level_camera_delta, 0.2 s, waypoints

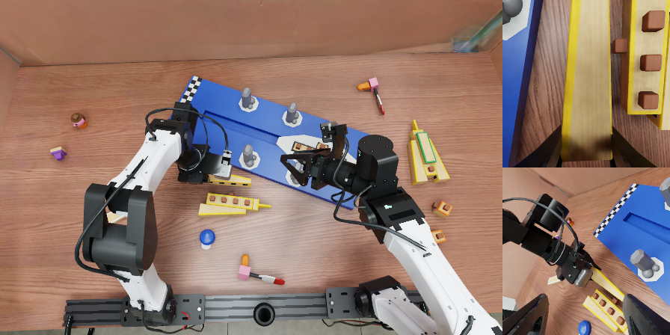R 87 653 271, -80 37 48, 58 68 45, 57. L -122 840 296, 27 96 -3, -15 1 -99, 32. Camera 909, 0 93 36, 100 0 0

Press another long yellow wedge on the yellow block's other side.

R498501497500498499501 L498514498498504502486
